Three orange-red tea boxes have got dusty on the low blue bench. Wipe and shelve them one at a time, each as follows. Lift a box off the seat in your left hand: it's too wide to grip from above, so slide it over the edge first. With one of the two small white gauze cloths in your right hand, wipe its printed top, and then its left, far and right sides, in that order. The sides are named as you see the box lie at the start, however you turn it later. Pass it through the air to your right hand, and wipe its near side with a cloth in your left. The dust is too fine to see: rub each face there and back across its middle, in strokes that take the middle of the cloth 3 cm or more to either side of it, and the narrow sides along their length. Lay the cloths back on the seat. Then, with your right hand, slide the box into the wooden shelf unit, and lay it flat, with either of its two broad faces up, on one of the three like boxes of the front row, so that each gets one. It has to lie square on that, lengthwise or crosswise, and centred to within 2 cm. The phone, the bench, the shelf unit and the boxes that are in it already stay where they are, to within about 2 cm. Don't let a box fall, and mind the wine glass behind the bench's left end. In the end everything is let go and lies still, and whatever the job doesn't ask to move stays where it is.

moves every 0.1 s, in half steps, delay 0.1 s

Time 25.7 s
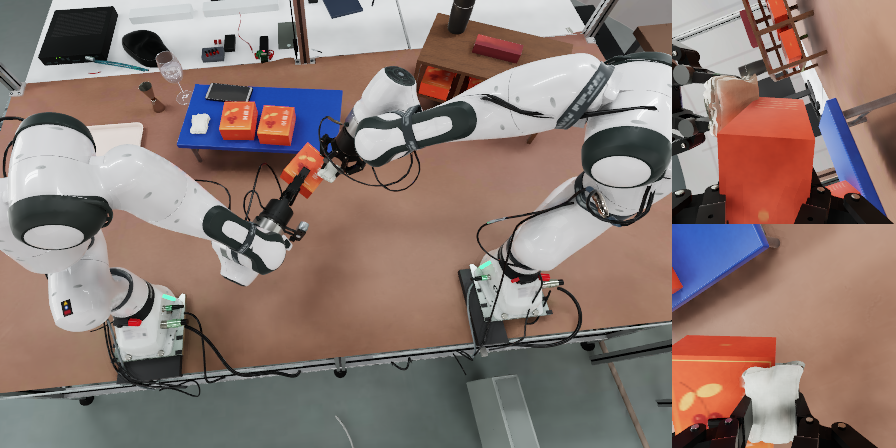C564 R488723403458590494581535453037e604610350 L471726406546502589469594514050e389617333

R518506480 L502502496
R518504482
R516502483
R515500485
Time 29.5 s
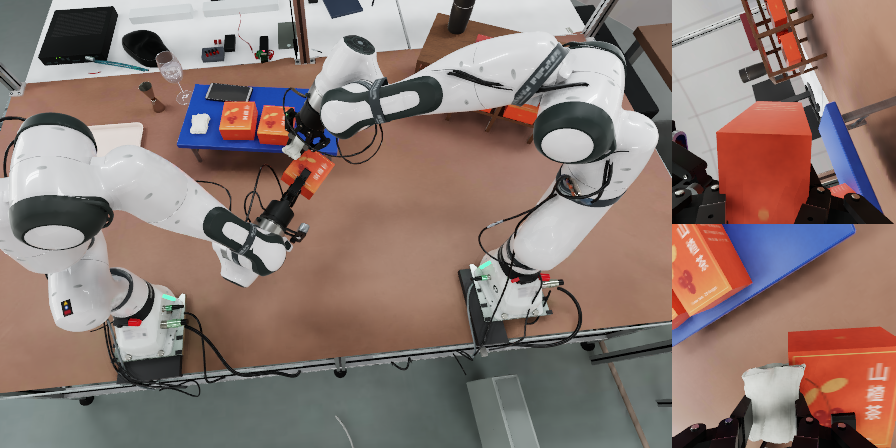C564 R465713416455589494577536448037e592615364 L472727405547503588469594514050e389617333

R514480503 L496498504
R528464505 L498500502502500502490
R540450502500498496490 L500502500
R562446478496494480490 L523508488506502519490
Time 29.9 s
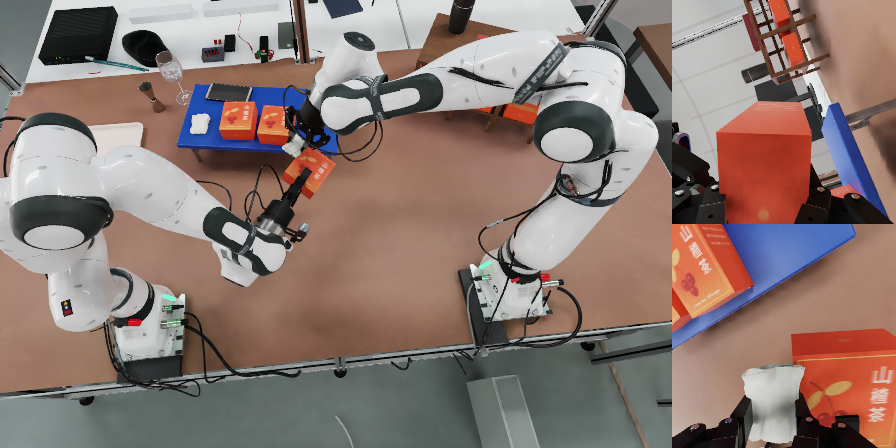C564 R465712418455589493577535447037e592615364 L472726405548501588469594516050e389617333

R581444453493492463490 L544514478509502535490
R593448426489490445490 L576522461513504551490
R597456409486488434490 L597532451514504564490
R592474398483486428490 L607542448515502572490
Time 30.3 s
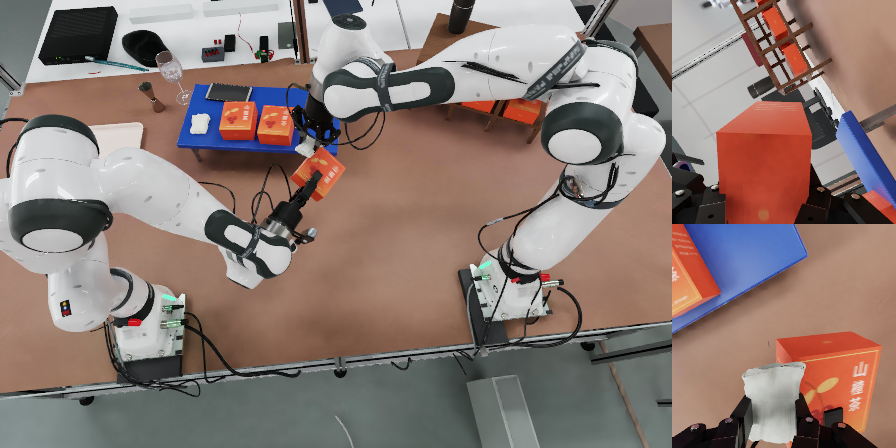C564 R477708412476596487585514450037e594614362 L481724401552501586455585526050e390618332

R582490391483484426490 L609548446517500576490
R570512396483484428490 L603550451515498572490
R559528401482484432490 L596552457514498568490
R537526427487488451490 L567550472505496551490
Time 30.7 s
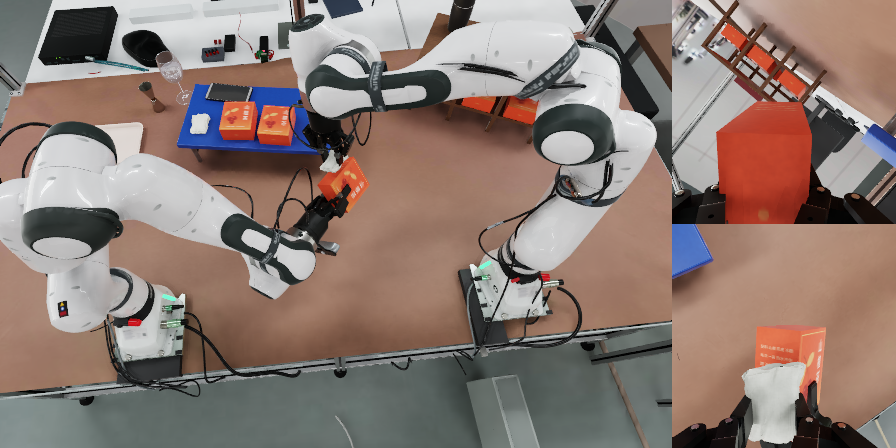C564 R493706398517596479587475457037e590616364 L499724392553508584430559539050e395620330

R521518448489492469490 L541548486501494536490
R507504467493496485490 L512544497494494522490
R504494474497496494490 L496540504493492513490
R502490474 L487536505489492509490
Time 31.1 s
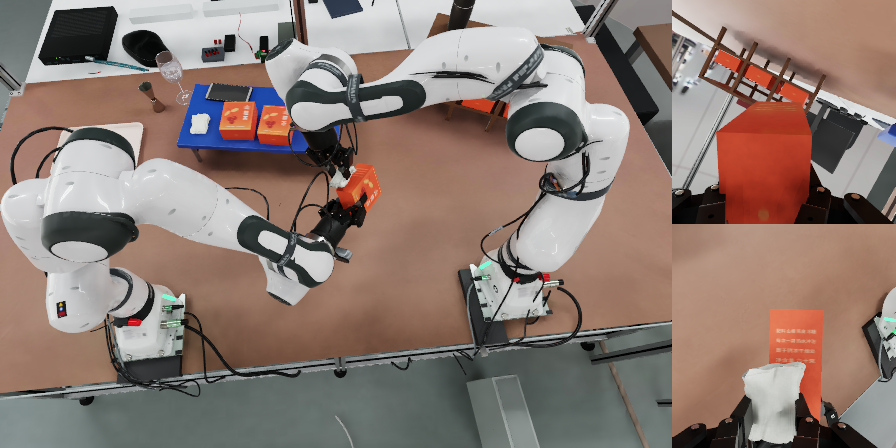C564 R497712392535590474582457461037e582621368 L508726388553511584422545543050e400623330

R503494470 L486534505489492507490
R505500466 L486532505489492505490
R507508465 L486532505489492505490
R510518461 L489526505491494505490
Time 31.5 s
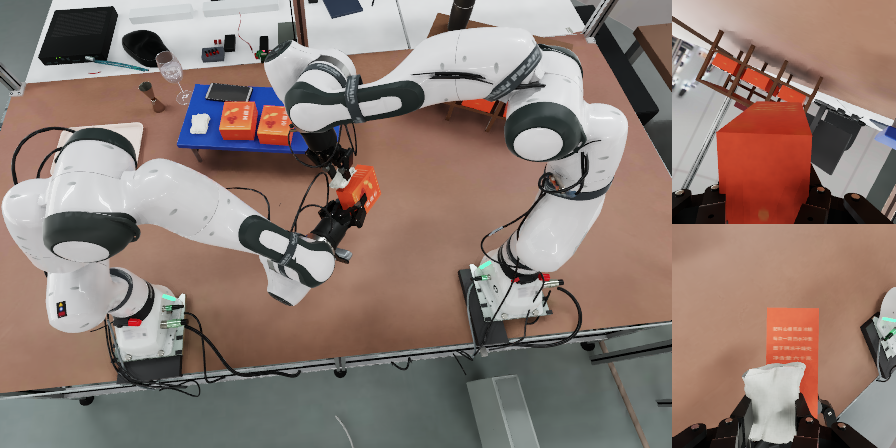C564 R497712391536590474581457462037e581621369 L507728388552513584421544542050e400623330

R510524461 L494518503494496503490
R507524463 L498510504
R505520464 L498504504
R503510470
